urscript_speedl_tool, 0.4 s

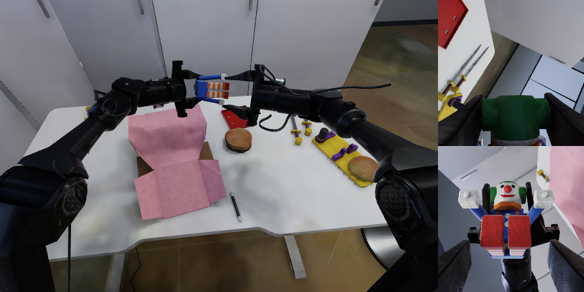R 27 347 480, -87 19 46, -8 86 -51, 63. L -54 377 547, 71 32 62, -4 -87 49, 49. Camera 607, 0 76 65, 100 0 0

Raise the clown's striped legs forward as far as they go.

speedl(in_tool([0.002, 0.000, -0.002, 0.00, 0.00, 0.00]), a=5) # right
rq_move(90) # right
speedl(in_tool([0.000, -0.002, 0.001, 0.01, -0.02, 0.00]), a=5) # left
rq_move(238) # left
